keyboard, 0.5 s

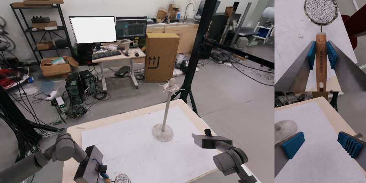R 381 675 457, 0 68 73, 100 3 -3, 74. L -146 711 238, 41 90 -14, -2 -15 -99, 22. Base. Camera 773, 1 61 80, 100 -1 0

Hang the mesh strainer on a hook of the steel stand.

L> d18 r18 s7 k21 q22 j2 x22
